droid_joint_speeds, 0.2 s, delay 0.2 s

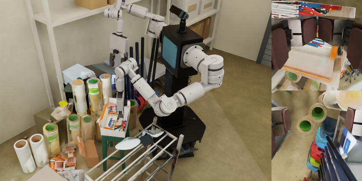R joints 14 50 10 -105 101 103 33, 377 -329 717, 10 0 -99, 52 -85 5, 101. L joints 10 80 136 77 99 116 138, 490 121 587, -9 -28 -96, 39 88 -29, 13. Camera 882 1464 1756, -29 -77 -56, -94 35 0

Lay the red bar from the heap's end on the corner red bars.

[0.00, 0.00, 0.00, 0.00, 0.00, 0.00, 0.00, 0.00, -0.06, 0.10, -0.24, 0.08, -0.09, -0.05, -0.28, 0.88]
